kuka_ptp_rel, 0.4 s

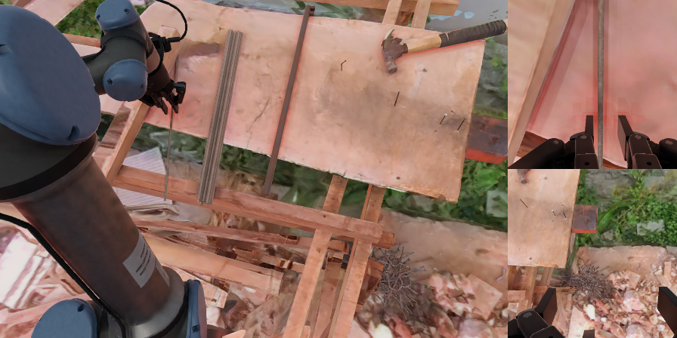R joints -72 -54 -113 -77 83 15, 370 -385 415, 44 1 -90, 2 -100 0, 88. L joints -64 -113 -112 -45 90 8, 547 447 27, 0 0 -100, 30 -95 0, 24. Camera 99 -14 776, 39 23 -89, 27 -95 -13

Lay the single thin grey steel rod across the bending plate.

L: PTP_REL {A1 0.11, A2 -0.36, A3 -0.08, A4 0.45, A5 0.00, A6 0.11}
L: GRIP(24.5)
